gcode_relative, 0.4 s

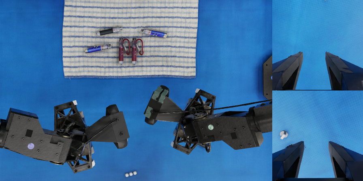R -98 -158 49, 2 -2 -100, 90 -43 3, 31. L -120 118 102, 1 1 -100, -96 -27 -1, 29. Camera -20 -14 860, 0 -1 -100, -2 -100 1

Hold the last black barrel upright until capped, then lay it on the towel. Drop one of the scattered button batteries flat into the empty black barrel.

T1 G91 G1 X-42.8 Y-15.9 Z-2.3 A-0.1 B-0.1 C-2.7 S32.2
T2 G91 G1 X0.0 Y0.0 Z0.0 A0.0 B0.0 C0.0 S29.1
